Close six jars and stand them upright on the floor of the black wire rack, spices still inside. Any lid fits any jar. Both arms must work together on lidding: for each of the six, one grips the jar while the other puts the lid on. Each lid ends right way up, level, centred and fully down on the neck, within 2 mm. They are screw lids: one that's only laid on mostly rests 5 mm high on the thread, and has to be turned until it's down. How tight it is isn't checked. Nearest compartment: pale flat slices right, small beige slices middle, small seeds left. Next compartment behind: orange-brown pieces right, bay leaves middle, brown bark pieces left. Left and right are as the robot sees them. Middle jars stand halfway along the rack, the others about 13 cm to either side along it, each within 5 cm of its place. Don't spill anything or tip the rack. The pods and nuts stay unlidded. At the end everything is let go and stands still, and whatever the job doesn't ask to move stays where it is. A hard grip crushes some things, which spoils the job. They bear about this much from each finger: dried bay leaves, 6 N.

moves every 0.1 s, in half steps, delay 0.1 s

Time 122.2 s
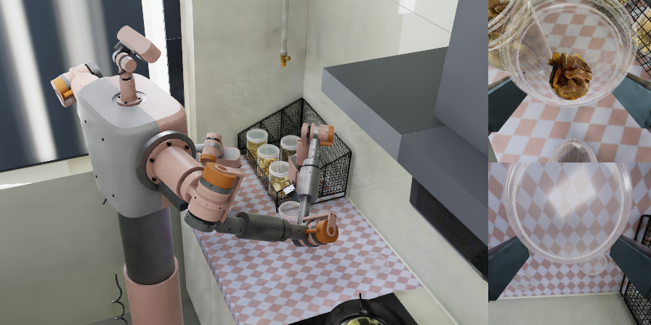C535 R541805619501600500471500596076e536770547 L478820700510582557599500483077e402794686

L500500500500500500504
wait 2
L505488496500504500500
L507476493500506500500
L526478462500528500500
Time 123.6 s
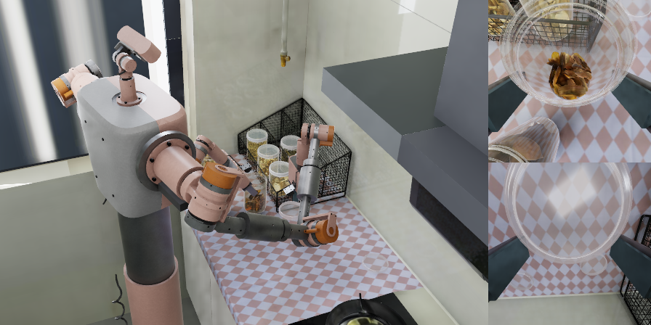C535 R541805619501600500471500596076e536770547 L503815661553582521535501407077e405792689

L543506386496570499500
L529514420497550500500
L519518455498528499500e495508472
L508520481501512498500e479520453
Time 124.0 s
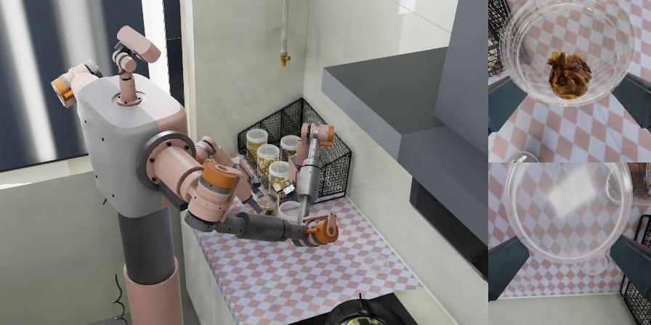C535 R541805619501600500471500596076e536770547 L510818641558582495491501400077e406791687

L502518494
L500508500
Le497504490
Le497502490
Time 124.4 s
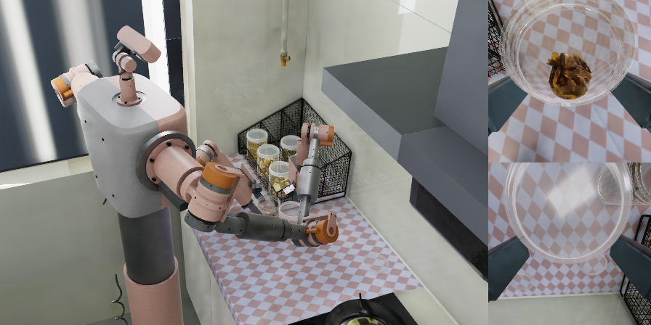C535 R541805619501600500471500596076e536770547 L511820639558581493488500401077e403794682

hold
hold
hold
R488500514500488500500 L500500500500500500514
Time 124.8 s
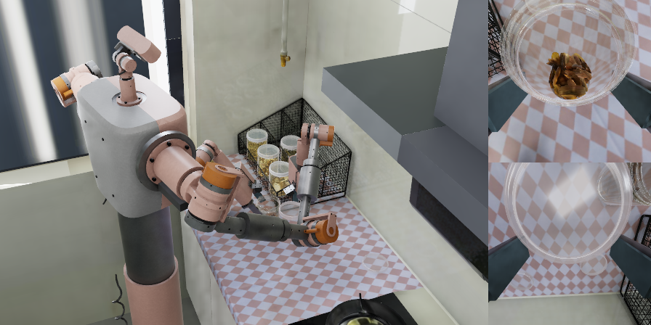C535 R541805619501600500471500596076e536770548 L511820639558581493488500401077e403794681

R476502527500478500500
R451504559501456498500 L493502503501500496500
R429506584501436498500 L486502502500500490500e454522478
R425506586498436499500e459480576 L489510502495500469500e397540477
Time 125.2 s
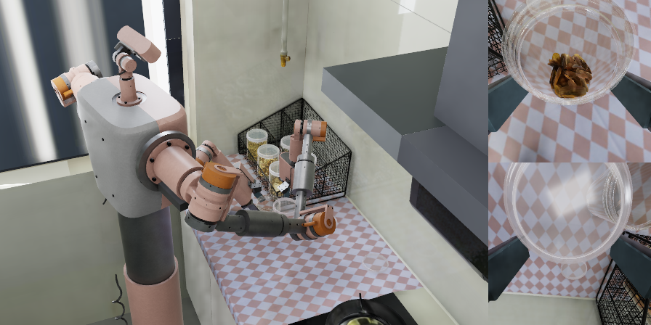C535 R534806628500600501447499585076e533768554 L510820639560580493488501401078e399795681

R429508580498442499500e455482571 L493516500491498450500
R445508557500462500500 L494522501495498462500
R464508534500476500500 L500522500499500477500e428516467
R485506514500488500500 L510506500499500487500e465510456
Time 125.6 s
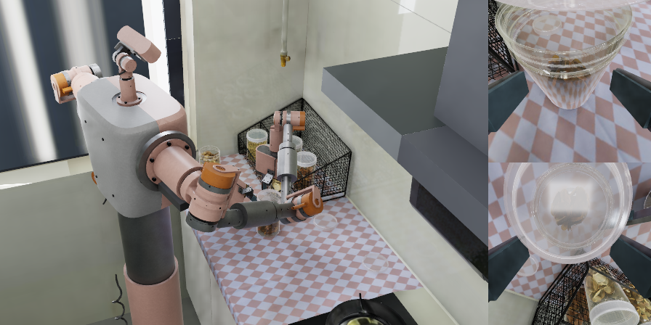C535 R521807642500600501420499560076e527764566 L510823639579560491488500401078e380802678

R497502505 L510504497
L508498499
L503498500
L500500500500500500494
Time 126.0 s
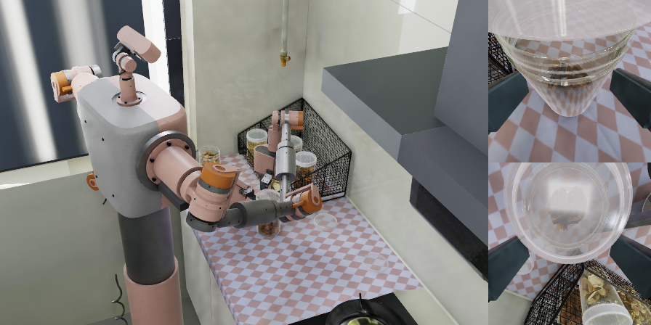C535 R520808643500600501418499558076e526764567 L511823639581557490488500401078e376803674

L500500500500500500494
L502500501500500500489
L502500501500500500494
L500500500500500500489
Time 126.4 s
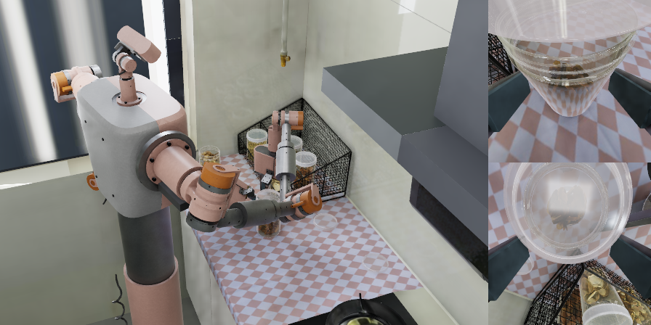C535 R520808643500600501418499557076e526764567 L512823639581557490488500401075e376803674

L500500500500500500494
L500500500500500500494
L500500500500500500494
L500500500500500500504
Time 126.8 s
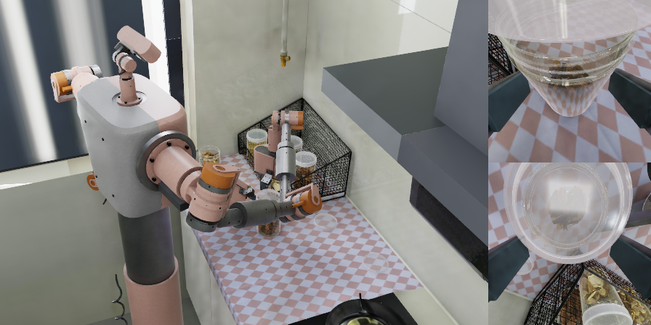C535 R520808643500600501418499557076e526764567 L512823639581557490488500401075e376803674

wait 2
R501504498
R502510497
R502512497
R502512497
R503508500
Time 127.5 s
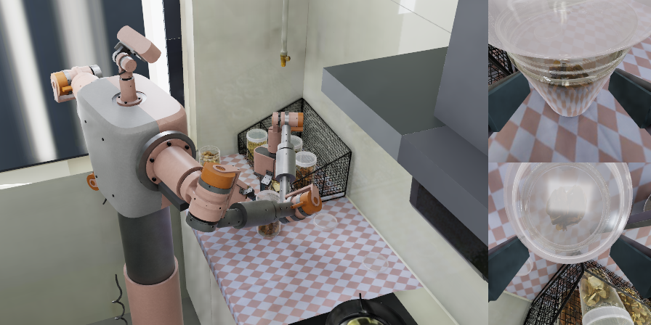C535 R520809643500600502418499557076e526764567 L512823639581557490488500401075e376803674

R501508498
R501510498
R500510500
R500510500
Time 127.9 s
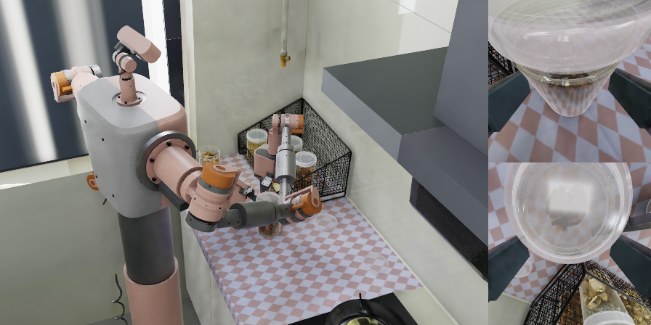C535 R521811643500600502418499557076e526765566 L512823639581557490488500401075e376803674

R500508500
R498506499
R500508500
R500508500
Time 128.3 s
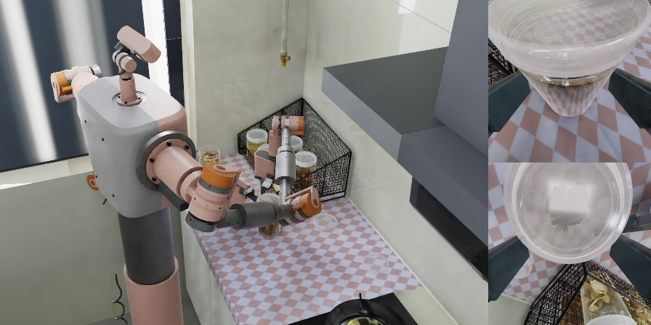C535 R521813643500600502418499557076e526766566 L512823639581557490488500401075e376803674

R498504499
R498504499
R500504500
R500504500
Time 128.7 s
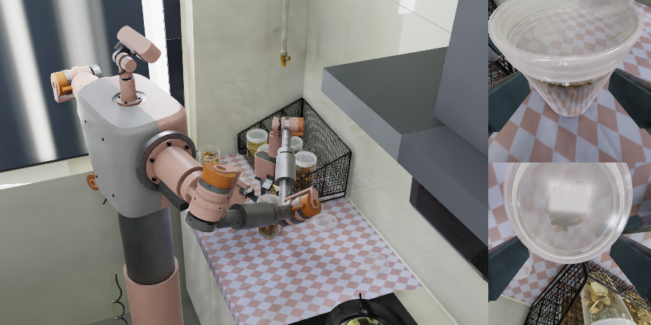C535 R521813644500600502418499557076e526766565 L512823639581557490488500401075e376803674

R501502498500510500500
R503502495500518500500
R503502495500520500500
R502502497500520500500
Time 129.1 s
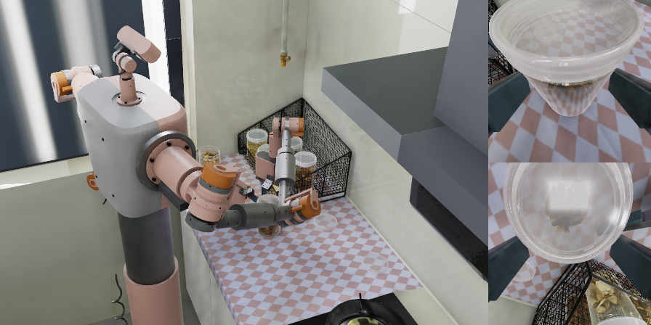C535 R521814643501600502423499564076e525767565 L512823639581557490488500401075e376803674

R502502497500518500500
R502502497499520502500
R501502496499520502500
R502502494500518500500
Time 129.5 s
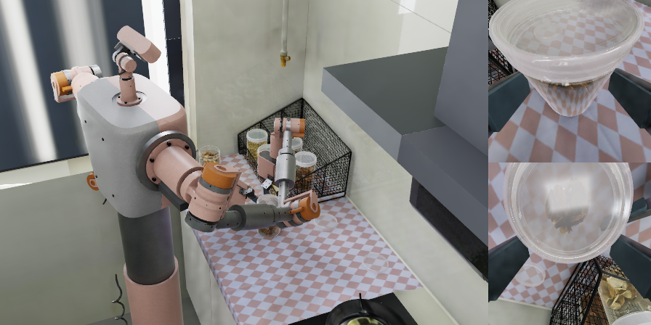C535 R522814642501600502434499575076e524767565 L512823639581557490488500401075e376803674

R502502497500510500500
hold
hold
hold
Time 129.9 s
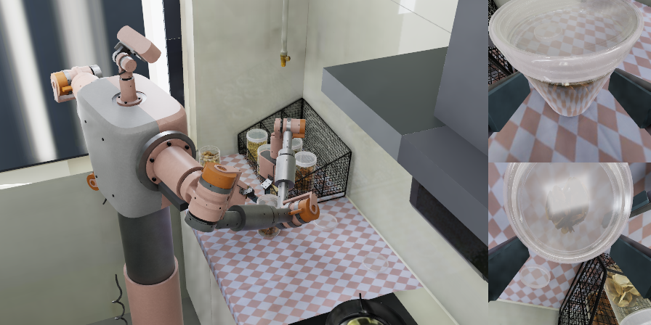C535 R522814642501600502438499579076e524768565 L512823639581557490488500401075e376803674

R500500500
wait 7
R501500498500510500500
R503500495500520500500
R505500493500532500500
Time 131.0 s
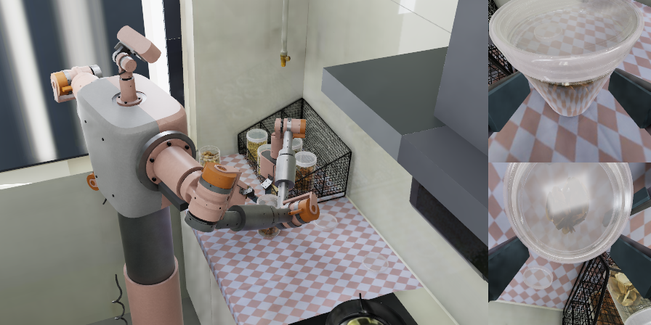C535 R523814642501600501443499582076e524768564 L512823639581557490488500401075e376803674

R506500492500542500500
R502500490500544500500
R501500491500546500500
R500502490500544500500
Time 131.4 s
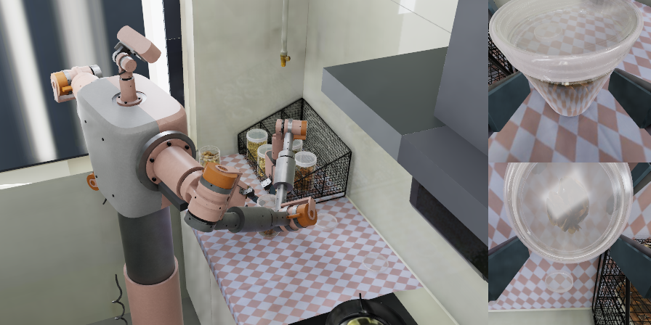C535 R524814640501600501472499596076e522771564 L512823639581557491488500401075e376803674

R500502490502544501500
R500500490502546501500
R497500490500546500500
R496500492500534500500
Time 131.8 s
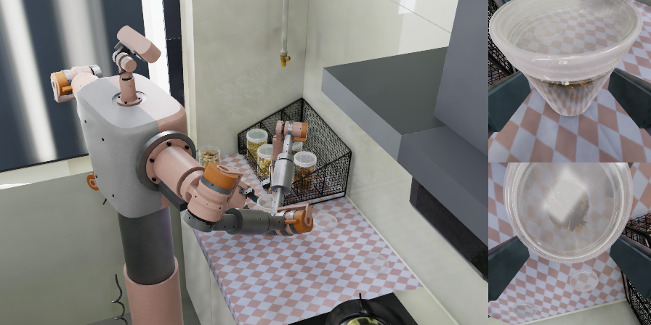C535 R524814637502600501507499600076e519773563 L512823639581557491488500401075e376803674

R496500495500524500500
R500502497500512500500
Re507498497
hold
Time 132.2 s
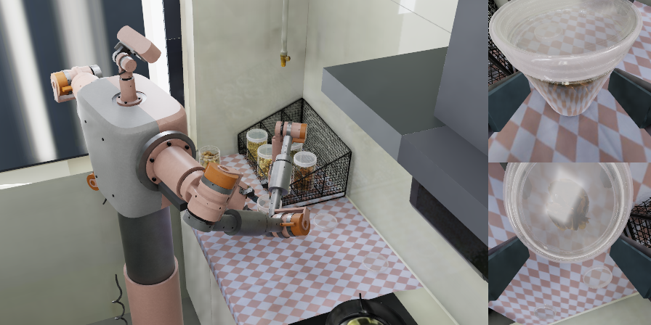C535 R524814636502600500522499597076e517775563 L512823639581557491488500401075e376803674

hold
hold
hold
R499500502500500500514
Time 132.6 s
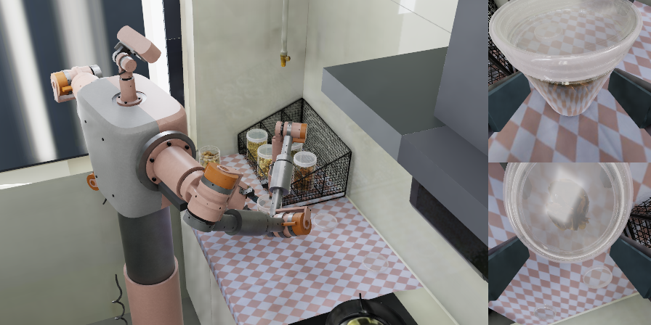C535 R524814636502600500522499597076e518774562 L512823639581557491488500401075e376803674

hold
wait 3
R508498499
R517496497
R517482497 L500500500500500500514
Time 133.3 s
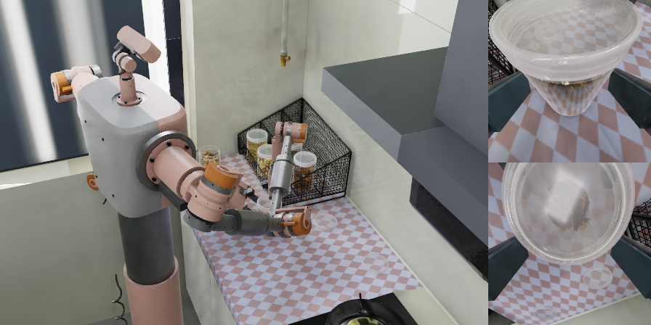C535 R524814636502600500522500598078e518774562 L512823639581557491488500401075e376803673

R514468498 Le495502479
R519456479 L493494500500500507500e502500477
R525448464 L484490501500500514500
R542454427 L486470502505502538500
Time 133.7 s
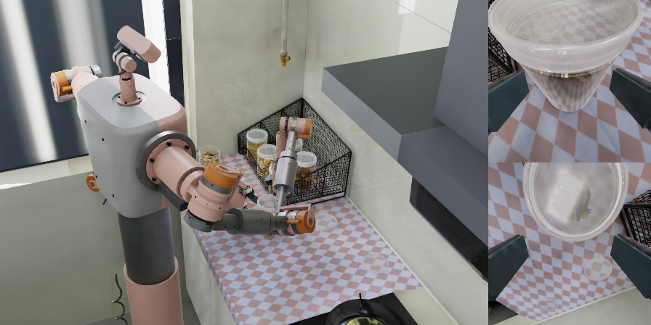C535 R528807633502600500522500598078e522772561 L510823639579561491489500401078e379802671

R555460394 L489454502508502562500
R556466393 L508444496504502549500
R549470405 L517456493503500534500
R535480436 L515480496502500518500e571464521
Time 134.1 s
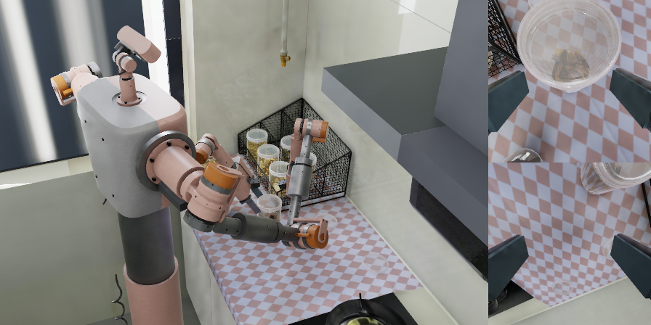C535 R538799614502600500522500598078e530774550 L509815639553585494488500401078e402795668

R523488460 L518490495e535480530
R511494481 L510498500
R503498495
L500500497500502500494
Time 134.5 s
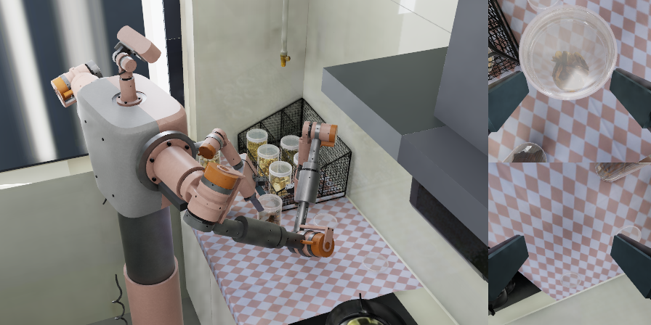C535 R542797606502600500522500598078e533774544 L511814639548587494489500401078e411791672

L500500497500502500494
L500500497500502500489
L500500500500500500494
L500500500500500500494
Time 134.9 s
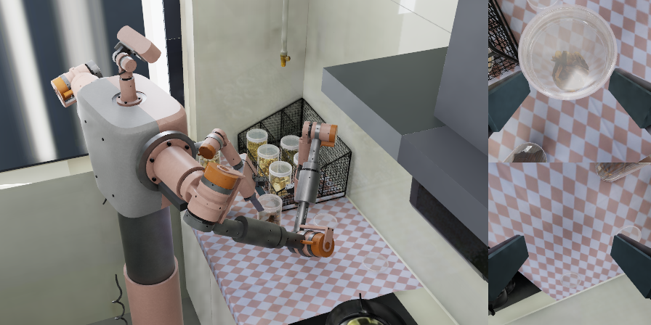C535 R542797606502600500522500598078e533774544 L511814639548587494488500401076e411791672

L500500500500500500494
L501500498500500500504
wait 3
L499482504
L499466509
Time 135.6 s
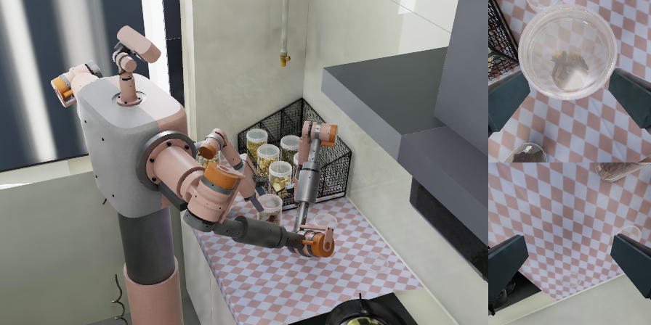C535 R542797606502600500522500598078e533774544 L511814639548588494488500401076e411791672

L490442539498496499500
L480424567500492497500e522480562
L474418586501490498500e523476582
L472418603503492500500
